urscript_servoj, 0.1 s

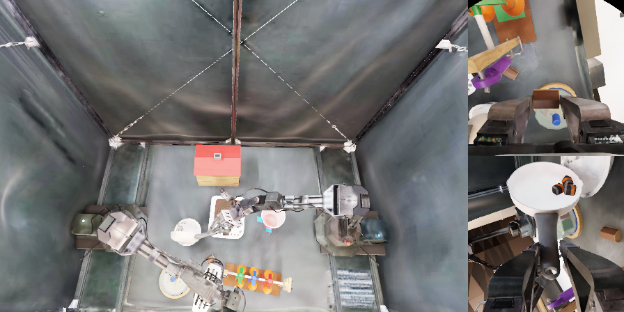R joints -8 13 22 99 31 -18, -38 76 164, -41 81 -43, 5 -45 -89, 19. L joints -29 25 -18 -1 92 -11, -220 95 151, 6 14 -99, -94 33 -1, 35. Camera -226 7 1233, 43 -1 -90, 2 -100 2
servoj([-0.1337, 0.2305, 0.3782, 1.7293, 0.5496, -0.3115]) # right
rq_move(183) # right
servoj([-0.5074, 0.4322, -0.3166, -0.0228, 1.6047, -0.1952]) # left
rq_move(126) # left

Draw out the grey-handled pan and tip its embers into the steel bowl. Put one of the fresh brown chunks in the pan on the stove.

servoj([-0.1662, 0.2392, 0.3402, 1.6638, 0.5715, -0.0778]) # right
rq_move(233) # right
rq_move(179) # left
